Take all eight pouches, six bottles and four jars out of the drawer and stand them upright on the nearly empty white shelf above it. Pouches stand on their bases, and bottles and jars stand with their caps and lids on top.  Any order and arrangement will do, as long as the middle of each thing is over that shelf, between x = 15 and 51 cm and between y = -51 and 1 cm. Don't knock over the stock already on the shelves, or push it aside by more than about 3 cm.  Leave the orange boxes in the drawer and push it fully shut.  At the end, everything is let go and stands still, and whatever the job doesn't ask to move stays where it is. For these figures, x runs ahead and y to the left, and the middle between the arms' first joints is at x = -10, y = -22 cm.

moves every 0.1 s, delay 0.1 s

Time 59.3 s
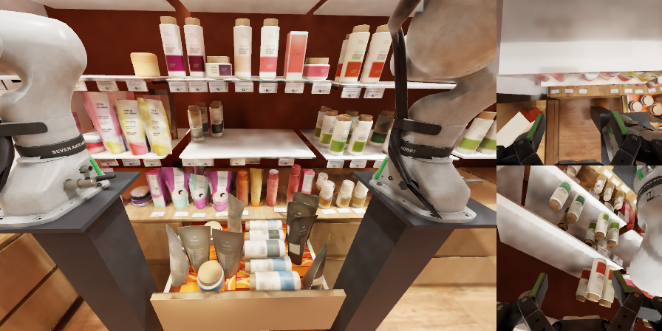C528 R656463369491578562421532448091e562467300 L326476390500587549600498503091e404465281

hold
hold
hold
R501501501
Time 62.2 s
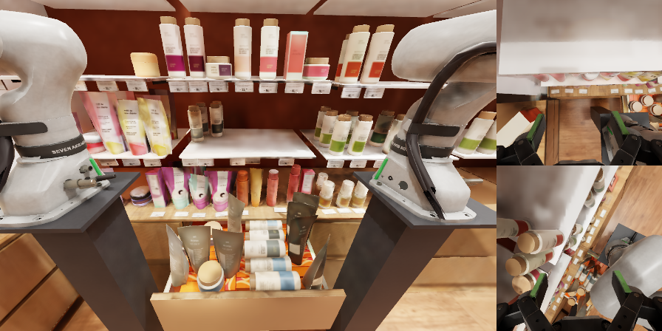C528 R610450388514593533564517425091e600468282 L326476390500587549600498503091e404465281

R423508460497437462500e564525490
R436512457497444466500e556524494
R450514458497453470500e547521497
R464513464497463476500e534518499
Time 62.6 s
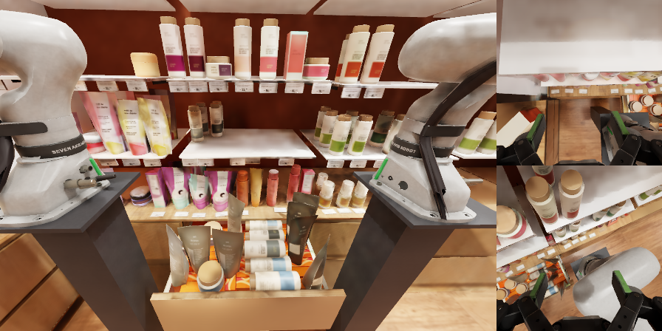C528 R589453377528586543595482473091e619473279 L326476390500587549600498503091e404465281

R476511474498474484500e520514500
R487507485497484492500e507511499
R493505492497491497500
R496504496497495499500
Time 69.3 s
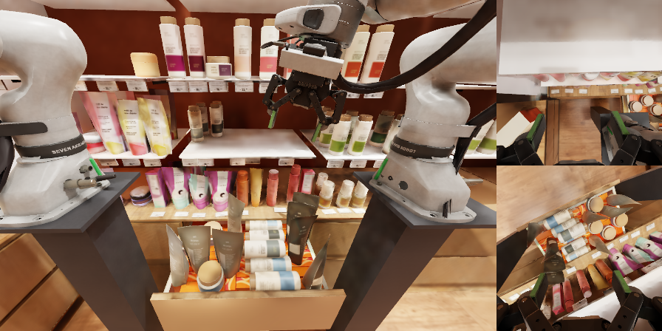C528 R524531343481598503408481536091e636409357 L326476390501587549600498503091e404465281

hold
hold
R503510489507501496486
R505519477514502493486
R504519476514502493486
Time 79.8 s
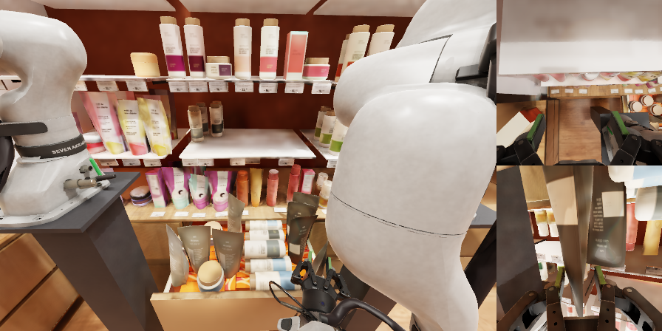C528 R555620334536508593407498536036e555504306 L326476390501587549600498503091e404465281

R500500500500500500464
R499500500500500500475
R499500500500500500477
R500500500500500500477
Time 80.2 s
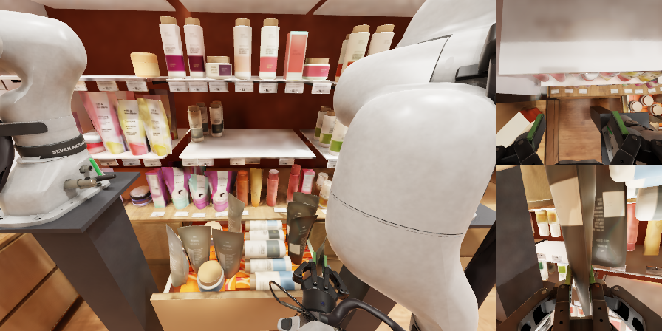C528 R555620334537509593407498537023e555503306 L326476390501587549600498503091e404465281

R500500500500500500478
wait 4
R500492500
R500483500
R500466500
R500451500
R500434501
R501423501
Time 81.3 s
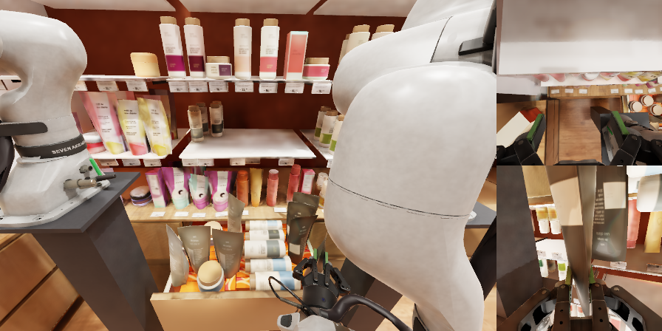C528 R554612333537509592407499537023e553495307 L326476390501587549600498503091e404465281

R503416504501499502490
R506413506502499503490
R511413513503497506490e514413506
R516414517504496509490e521412508
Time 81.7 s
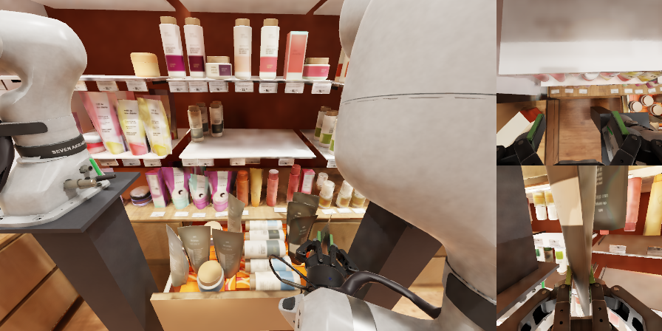C528 R553591333536510593407498536023e553474308 L326476390501587549600498503091e404465281

R520417526505495514490
R522421532505493518490
R518425540504492520490
R513428546504490522490
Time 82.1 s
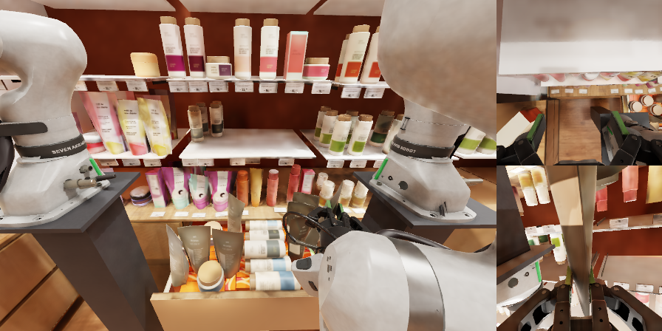C528 R558570341531509595407485532023e559452313 L326476390501587549600498503091e404465281

R503432552504489523490
R496434555504488523490
R491438557503488523490
R488441558503488523490
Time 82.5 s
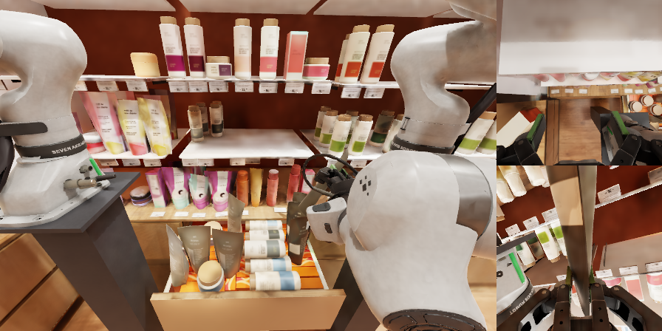C528 R559552356521509597409465523023e569433320 L326476390501587549600498503091e404465281

R485445558502488523490
R483447558502489523490
R485457554501491520490
R487467549500493516490
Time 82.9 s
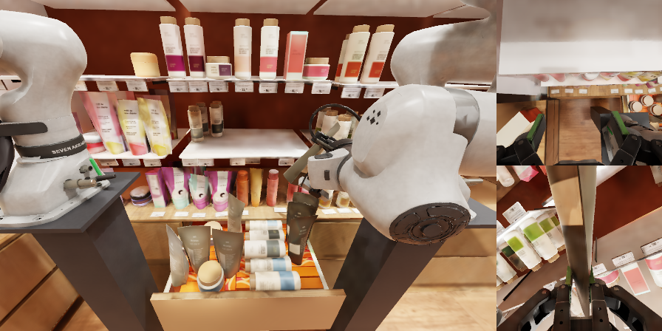C528 R556538374510507599416447512023e579421330 L326476390501587549600498503091e404465281

R489476541500494513490
R490483529500495510490
R490488523500496508490
R490491518499496506490
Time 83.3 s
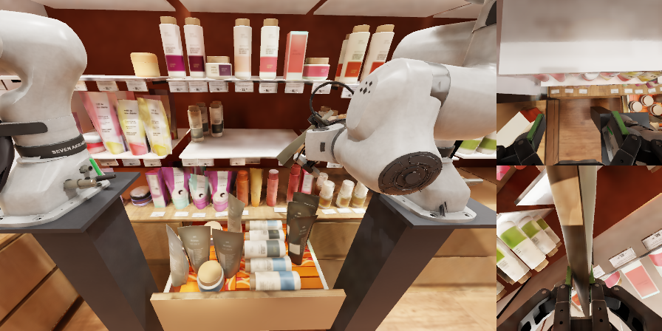C528 R556533386506507600420441509023e585415338 L326476390501587549600498503091e404465281

R489492516499497505490
R489492515499497505490
R489492513500498505490
R489492511500498506490
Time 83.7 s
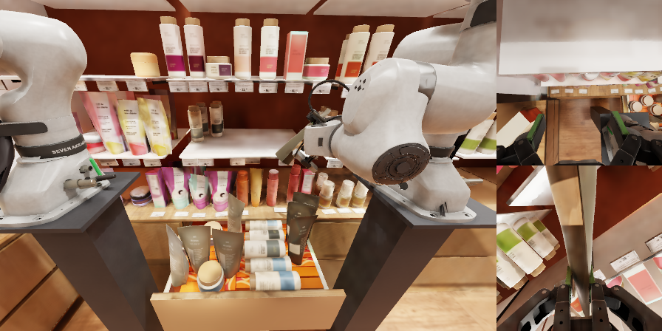C528 R556533391505508600420441509023e585414340 L326476390501587549600498503091e404465281

R489492509500497505490
R488492509500497505490
R488492509499497505490
R489492507499498505490
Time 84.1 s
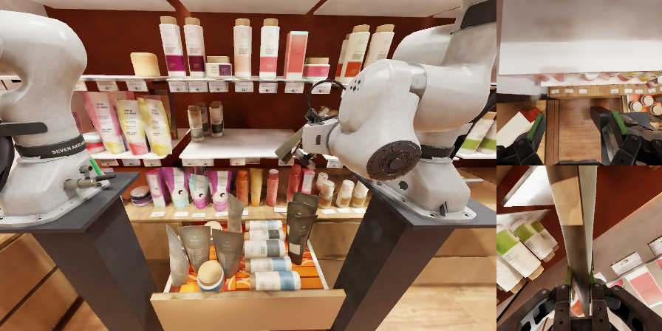C528 R556533394505507600420440508023e585414341 L326476390501587549600498503091e404465281

R489492504499498505490
R489492501500498505490
R488492500500497505490
R488492500500497505490
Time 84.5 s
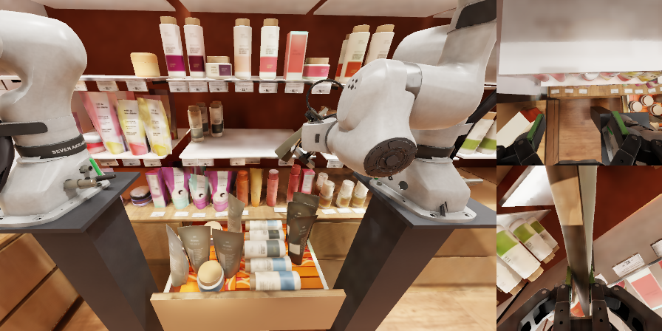C528 R556533395505508600421440508023e586414342 L326476390501587549600498503091e404465281

R490492499500498504490
R494493499500499503490
R497495499
R498497499
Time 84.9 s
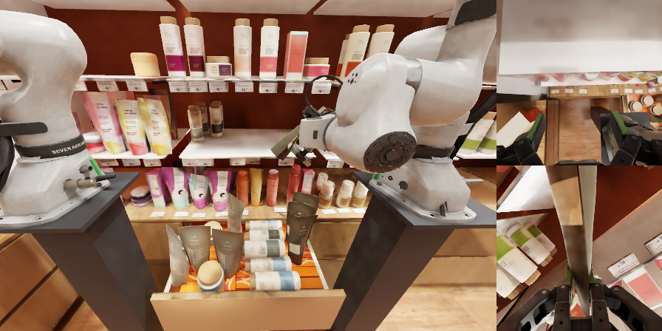C528 R553532395503509600423437508023e587413343 L326476390501587549600498503091e404465281

hold
hold
hold
hold
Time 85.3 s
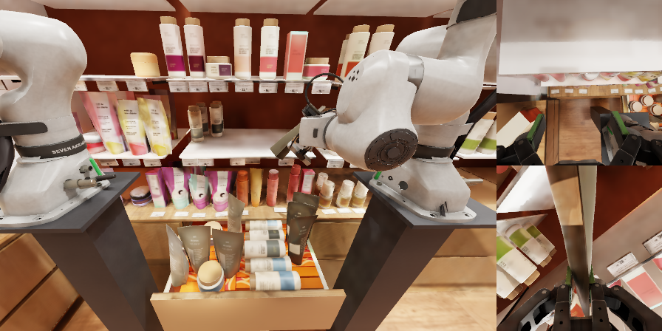C528 R553531395503509600423437508023e588412344 L326476390501587549600498503091e404465281

hold
hold
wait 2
R501502515
R501502530
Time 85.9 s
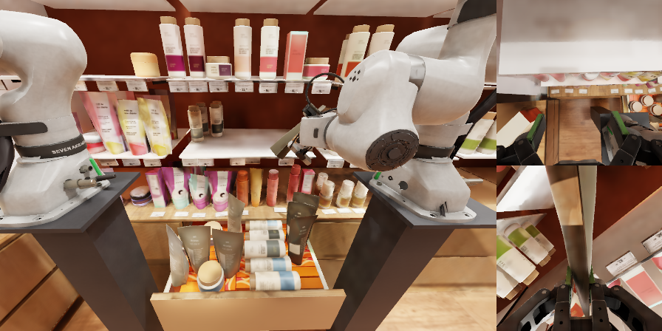C528 R553531395502508600423437507023e588412344 L326476390501587549600498503091e404465281

R502503533
R505504539499502498490
R506506542497502497490
R506506538497501497490
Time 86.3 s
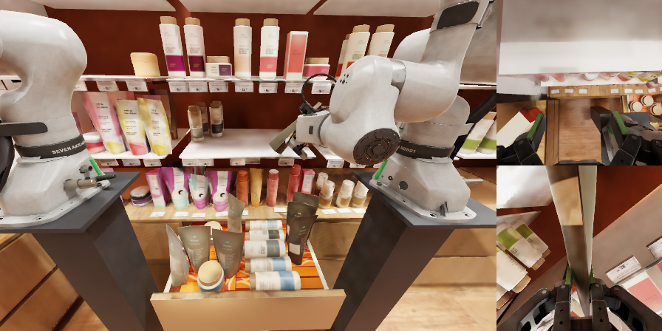C528 R553530406502505600422437504023e587412347 L326476390501587549600498503091e404465281

R507505536497502490490
R507503532496502483490
R505502530496502477490
R504501530496502474490
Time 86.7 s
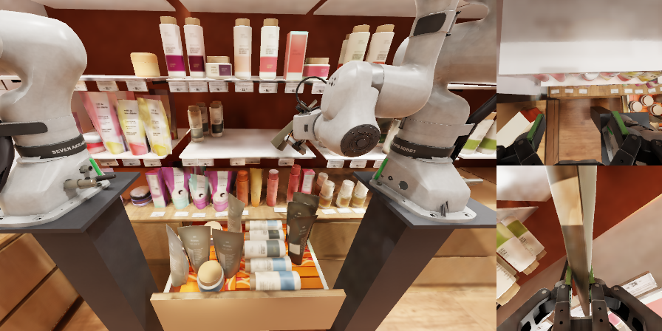C528 R554530417503504600415447505023e586412351 L326476390501587549600498503091e404465281

R505501531496503473490
R505501531496503473490
R506501532497503472490
R505500532497503472490
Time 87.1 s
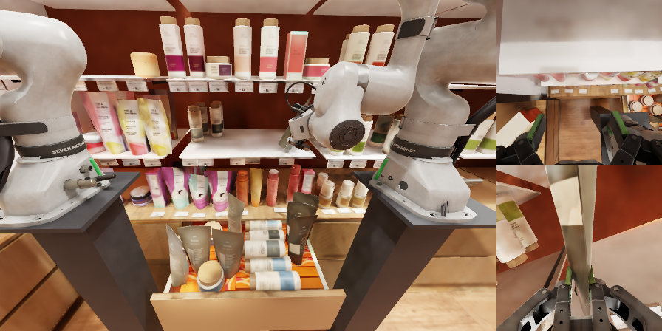C528 R555529426506502600404471506023e585412354 L326476390501587549600498503091e404465281

R505501537497503474490
R505502542497503477490
R505503547497503484490
R505504550497503490490
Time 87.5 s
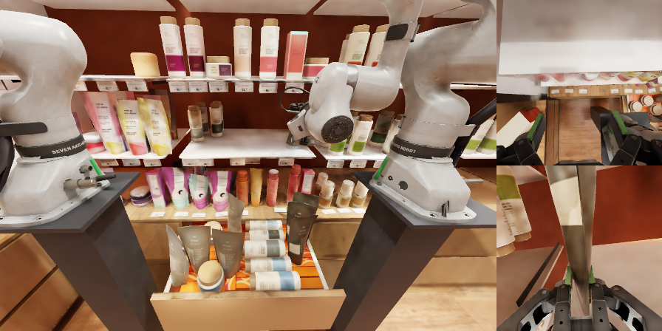C528 R557528437507501600401492507023e585412359 L326476390501587549600498503091e404465281

R504505545497502494490
R503505544497502495490
R501506541497502496490
R500506538498502496490
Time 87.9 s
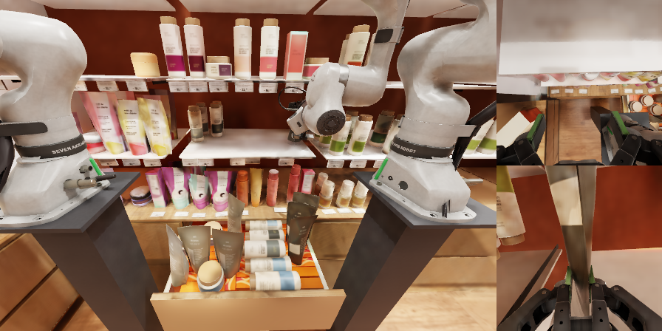C528 R559528449507502600400494507023e585412363 L326476390501587549600498503091e404465281

R500506534498502496490
R499507530498502496490
R499509526497502496490
R498510522497502496490
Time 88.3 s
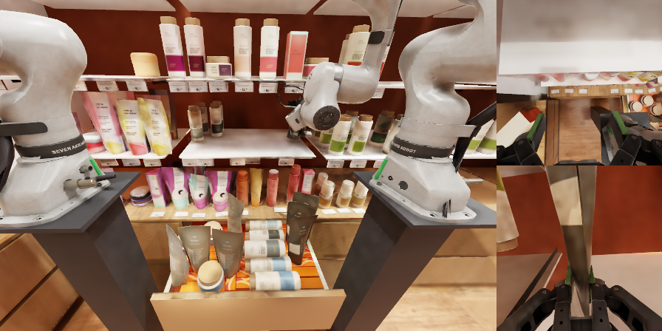C528 R559528457508503600400494508023e585412366 L326476390501587549600498503091e404465281

R498510520497501496490
R498509519497501495490
R499509519497501496490
R500509519498502496490
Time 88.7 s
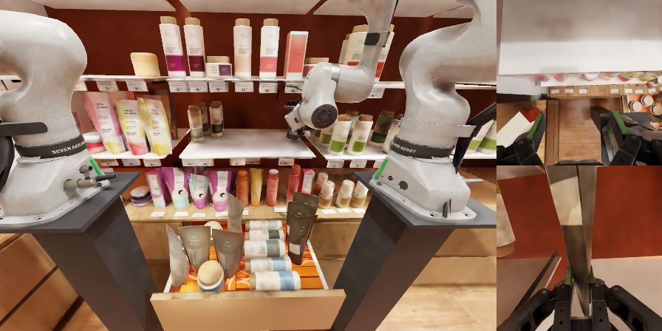C528 R559529460507504600400494508023e585413367 L326476390501587549600498503091e404465281

R500508518498502496490
R499508515498501496490
R498507512498501496490
R498507510498501496490
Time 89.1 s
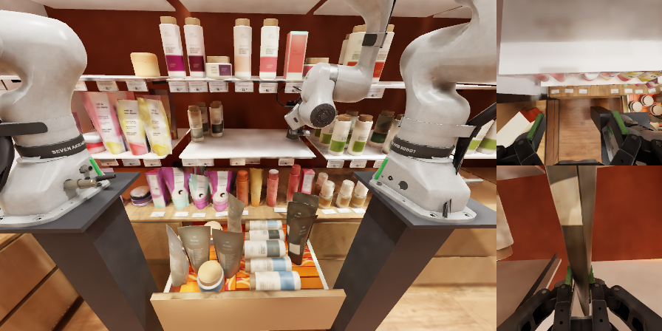C528 R560529462508505600400495508023e584413368 L326476390501587549600498503091e404465281

R498506509498501496490
R498506509498501496490
R499505509499501497490
R499503506
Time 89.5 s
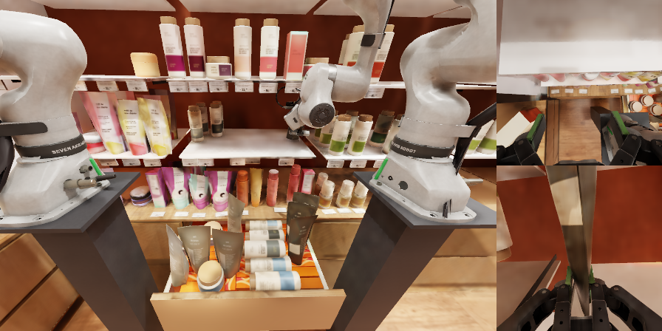C528 R559530464509506599400497509023e583414368 L326476390501587549600498503091e404465281

R499502503
hold
hold
R500500498
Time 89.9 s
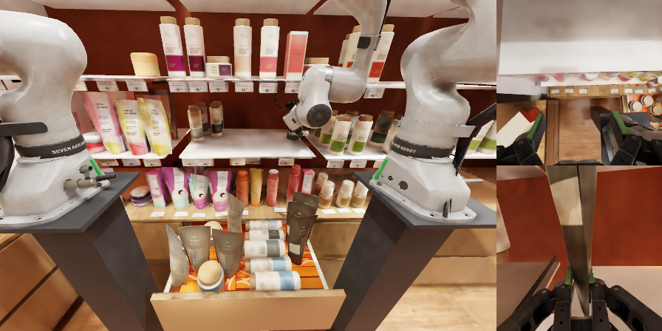C528 R559531465509506599400498509023e581414369 L326476390500587549600498503091e404465281

R500499498
R500499498
R500499498
R500499498
R500499498
R500499498
R501499498
R501499499
R502499499
R502499499
R502499499
R502499499
R502499499
R502499499
R501503499
R501506499
R501506499500500501534
R501506499500500501534
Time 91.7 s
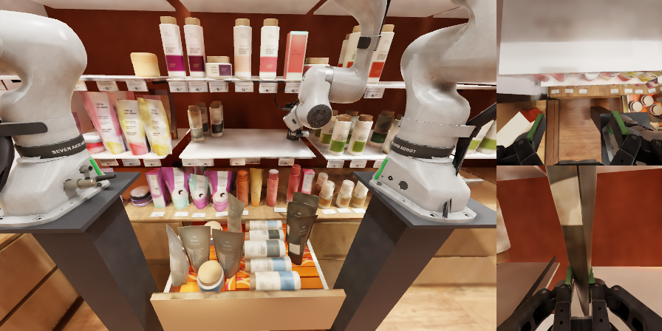C528 R559531464509506599400499509023e581415368 L326476390500587549600498503091e404465281

R501506500500501501534
R500505500500501501525
R500505500500501500513
R500505500
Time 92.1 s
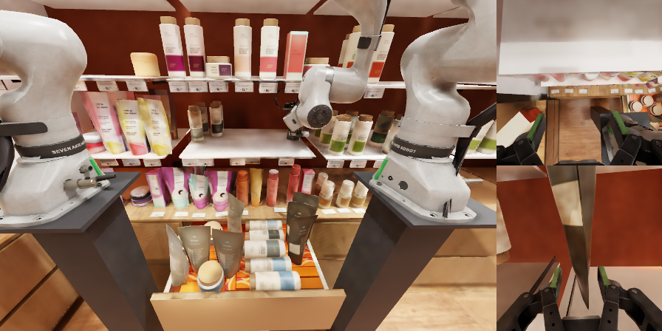C528 R559531464508506599400498509056e581415368 L326476390500587549600498503091e404465281

R501505500
R501505501
R501505501
R500504502
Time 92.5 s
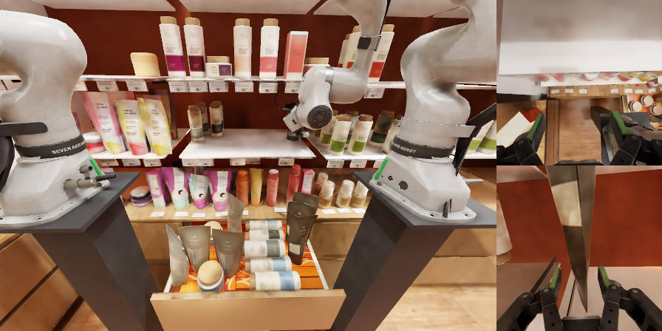C528 R560532464509506599400498509056e580415368 L326476390500587549600498503091e404465281

R499502502
R499501502
hold
R498497485
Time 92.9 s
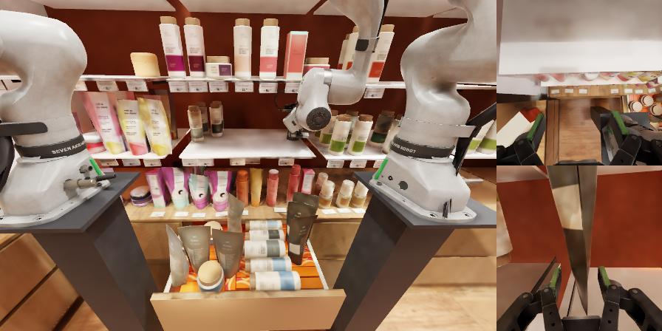C528 R559533465509505599400499509056e578416368 L326476390500587549600498503091e404465281

R498494470
R497493466
R496490457
R499488452
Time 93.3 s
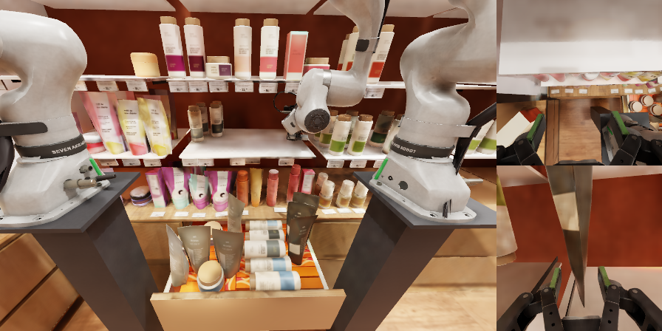C528 R558534458511506599401498511056e578416365 L326476390500587549600498503091e404465281

R500487448
R501487445
R501486445
R501486446
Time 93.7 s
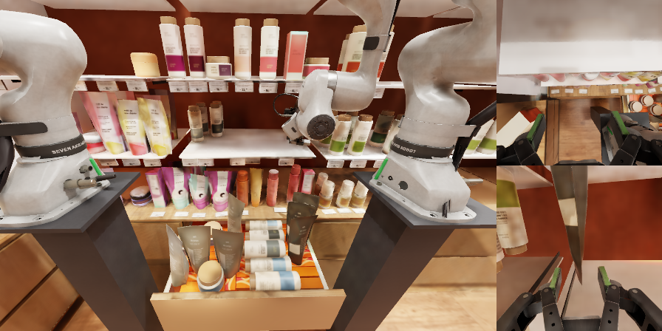C528 R556534443511506599401498511056e578415360 L326476390500587549600498503091e404465281

R502486458
R502486459
R502486458
R502486453
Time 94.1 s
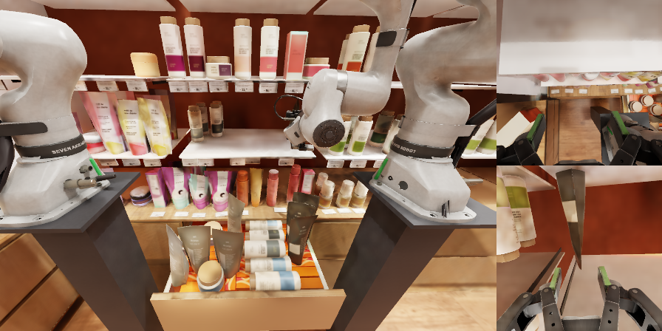C528 R555534430511506599401497511056e579415355 L326476390500587549600498503091e404465281

R501486461
R499487460500497498529
R498488460500497498529
R497488455500498498529
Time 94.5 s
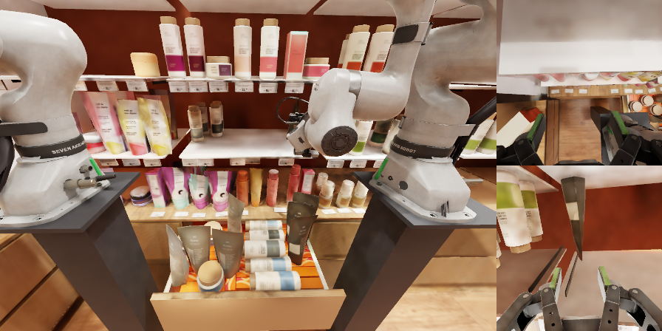C528 R555534418510506599401497510068e580415350 L326476390500587549600498503091e404465281

R496488463500498498517
R492495465500496498500
R489503467500494498500
R488510465500493498500
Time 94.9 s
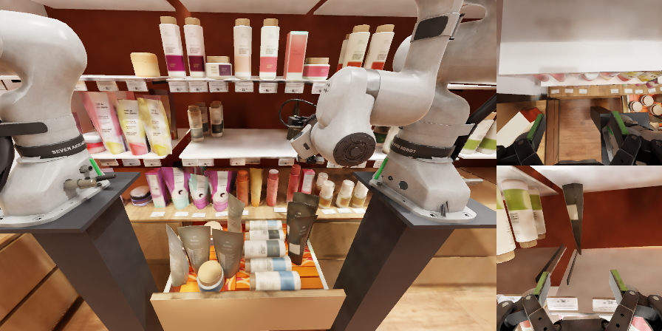C528 R553535406507508599400496508085e581415345 L326476390500587549600498503091e404465281

R489510471501494497500
R487518473501492498500
R485525475502491499500
R484531474501490499500
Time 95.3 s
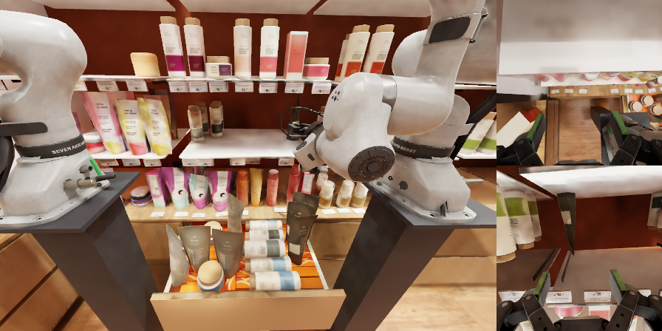C528 R549540397500508600400497501085e577419339 L326476390500587549600498503091e404465281

R487526479502492499500
R486528478502491500500
R484529477501490500500
R481532474501489500500
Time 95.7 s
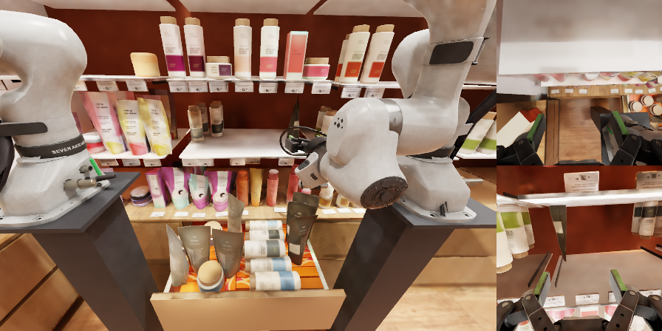C528 R546549390493508599400498493085e570426332 L326476390500587549600498503091e404465281

R483525479501490500500
R481526479501489500500
R479528479501488501500
R475531476500487501500
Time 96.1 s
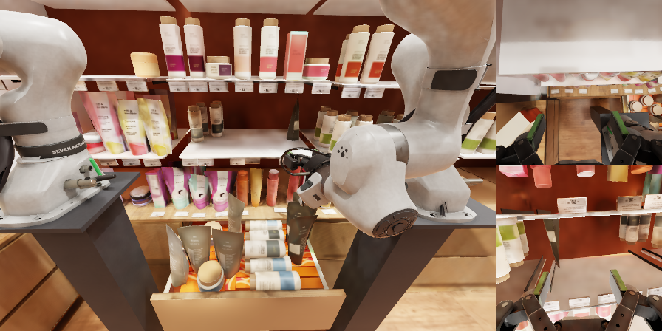C528 R543558383486509599401498486085e565434325 L326476390500587549600498503091e404465281

R477525480500488501500
R476526479501487500500
R474527478501487500500
R472530476500486501500
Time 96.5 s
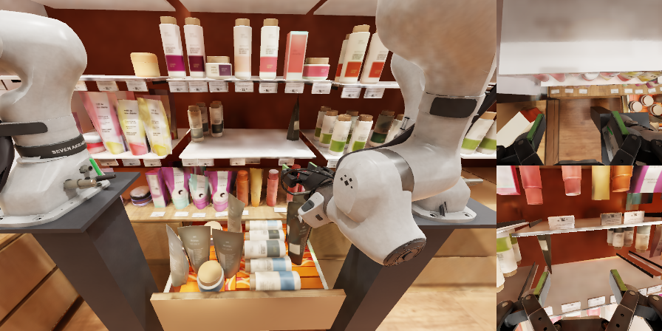C528 R539568376477509597403498478085e561442319 L326476390500587549600498503091e404465281

R475525480500488501500
R475526479501487501500
R473527478501486501500
R471530475500485501500
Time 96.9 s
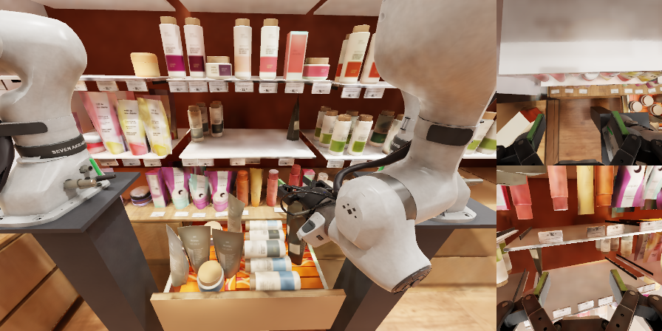C528 R534577370469510595405498469085e559451313 L326476390500587549600498503091e404465281

R474524479500487501500
R474525478500488501500
R472527477501487501500
R469530474500486501500
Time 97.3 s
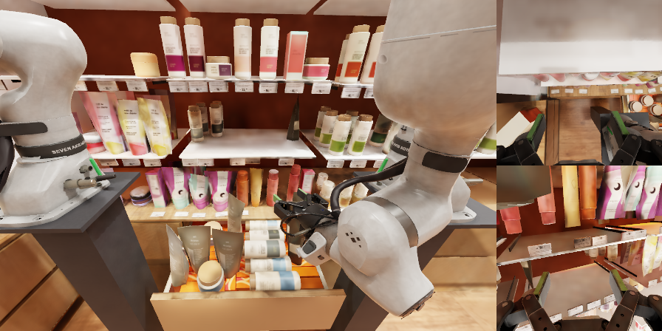C528 R530586364461511592408498461085e557460309 L326476390500587549600498503091e404465281

R472524478501488501500
R472525478501488501500
R470526476501487502500
R467528474500486502500
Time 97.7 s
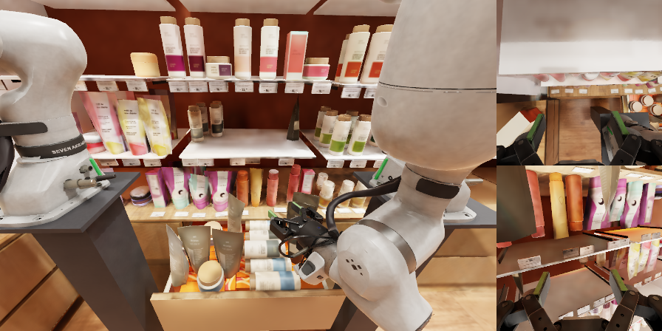C528 R525596357455512588411498454085e557469305 L326476390500587549600498503091e404465281

R470521478501487502500
R469522478501487502500
R467524478501486502500
R463527475501485502500
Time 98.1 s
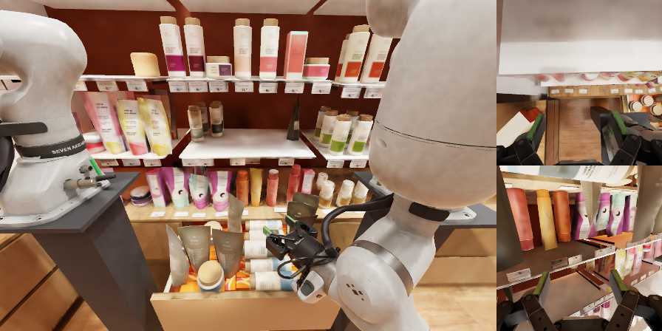C528 R520606351448513584415497447085e557478303 L326476390500587549600498503091e404465281

R466520480501487502500
R465519482501485502500
R465517485501483502500
R465515486501482502500
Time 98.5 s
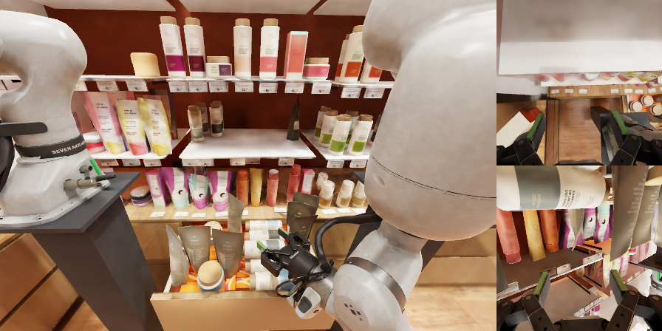C528 R515615347440513579420496439085e558486301 L326476390500587549600498503091e404465281

R467512487500483502500
R472506488500486502500
R473502490500486501500
R474499491500485501500
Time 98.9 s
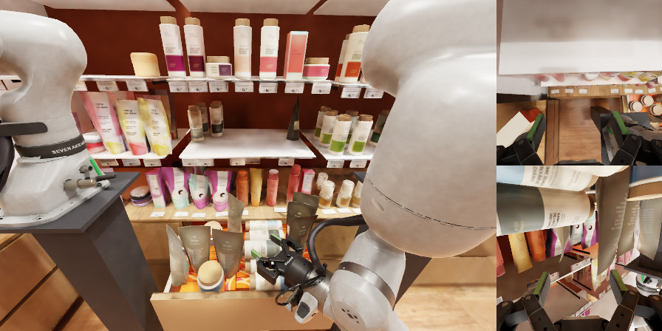C528 R510620346432513572427496432085e559492300 L326476390500587549600498503091e404465281

R474498492500485501500
R476497493500486501500
R478496493500486501500
R478496492500486501500
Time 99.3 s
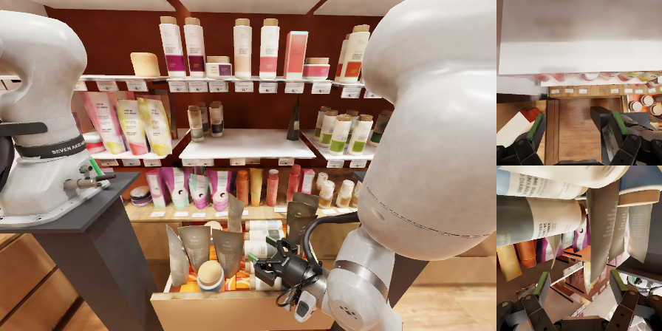C528 R507623346426513566433495426085e559494299 L326476390500587549600498503091e404465281

R479495492500487501500
R482493493501489501500
R484491493501491501500
R485490492501492501500
